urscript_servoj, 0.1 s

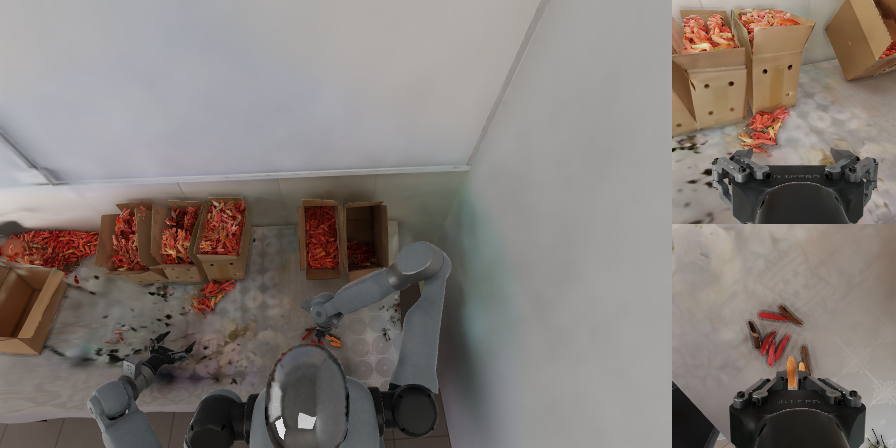R joints -143 -77 79 114 143 -33 40, 307 -28 93, 2 1 -100, 77 -63 1, 11. L joints 110 -68 -91 -113 -14 28 69, 302 467 192, 76 -31 -57, -38 -93 0, 102. Camera -84 -37 1446, 55 -4 -83, -6 -100 1
servoj([-2.5021, -1.3395, 1.3751, 1.9863, 2.4936, -0.5827, 0.7044]) # right
rq_move(227) # right
servoj([1.9246, -1.1815, -1.5952, -1.9786, -0.2364, 0.4933, 1.2073]) # left
rq_move(0) # left

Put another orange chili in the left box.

servoj([-2.4536, -1.3217, 1.3960, 1.9861, 2.4837, -0.6347, 0.6819]) # right
rq_move(236) # right
